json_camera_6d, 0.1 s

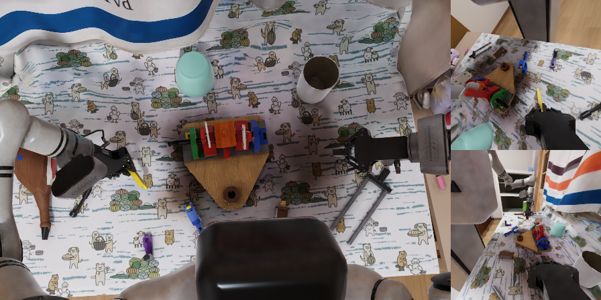R 229 5 833, -83 7 55, 2 -99 15, 0. L -215 43 908, 44 28 85, -79 57 22, 11. Camera 964, 0 -20 -98
{"right": {"position": [0.229, 0.005, 0.833], "rotation": [-0.555, -0.131, -0.822, 0.015, -0.989, 0.147], "gripper": 0.000}, "left": {"position": [-0.215, 0.043, 0.908], "rotation": [0.420, 0.774, -0.474, -0.793, 0.567, 0.223], "gripper": 0.011}}

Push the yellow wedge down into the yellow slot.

{"right": {"position": [0.229, 0.005, 0.833], "rotation": [-0.555, -0.130, -0.822, 0.015, -0.989, 0.147], "gripper": 0.000}, "left": {"position": [-0.208, 0.018, 0.900], "rotation": [0.251, 0.907, -0.339, -0.847, 0.375, 0.377], "gripper": 0.000}}
